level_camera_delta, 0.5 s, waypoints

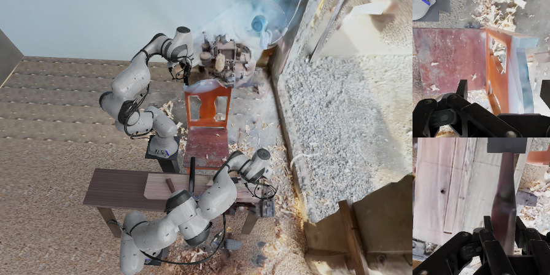R 280 1248 442, 0 100 1, -15 -1 99, 31. L -118 951 988, -1 100 3, 7 -3 100, 88. Camera 1391, 0 86 51, 100 0 0

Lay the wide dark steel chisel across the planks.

R435465486499451500470 L500500500500500500501
